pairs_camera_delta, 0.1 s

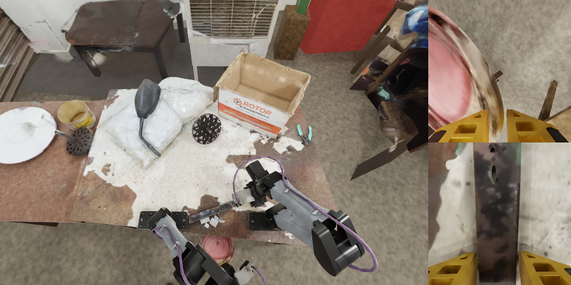R 155 244 877, -22 47 85, -34 -86 39, 29. L 40 513 807, -23 -1 97, 38 92 10, 9. Camera 950, 0 -46 -89

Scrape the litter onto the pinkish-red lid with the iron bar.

R: position x=+9 y=+13 z=+2 rotation rx=-0.9 ry=+1.5 rz=-4.8 grip=-29 | L: position x=+0 y=+0 z=+0 grip=-9
